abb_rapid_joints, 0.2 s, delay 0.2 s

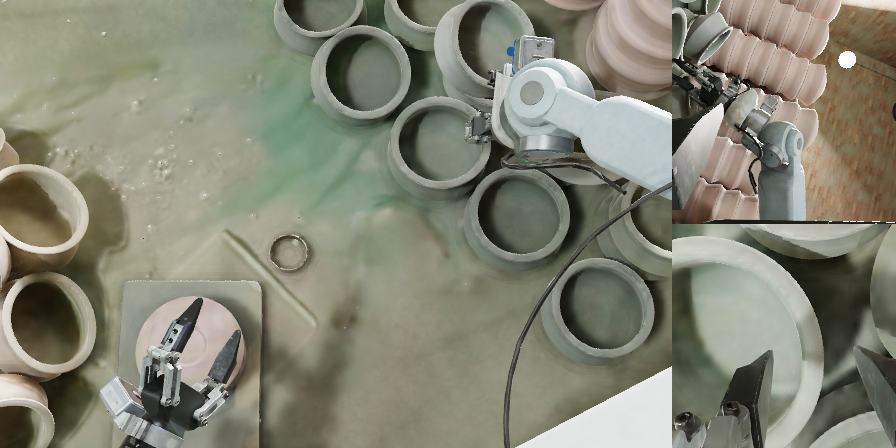R joints -41 44 -19 78 110 -25 50, 470 -358 88, 26 -8 -96, -49 -87 -6, 46. L joints 85 -38 1 -101 -132 24 29, 341 89 317, 64 -77 -3, 31 22 92, 90. Camera 120 56 1202, 28 -14 -95, -43 -90 0
T_ROB_R: MoveAbsJ [-40.6,44.4,-18.5,77.6,109.7,-24.9,49.9], vmax, fine, tool0;
T_ROB_R: g_MoveTo 46.2;
T_ROB_L: MoveAbsJ [84.5,-38.0,1.3,-100.9,-131.6,24.1,29.3], vmax, fine, tool0;
T_ROB_L: g_MoveTo 90.3;

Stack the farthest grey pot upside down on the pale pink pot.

T_ROB_R: MoveAbsJ [-38.2,45.6,-22.5,73.2,109.6,-23.8,46.8], vmax, fine, tool0;
T_ROB_R: g_MoveTo 45.0;
T_ROB_L: g_MoveTo 89.9;
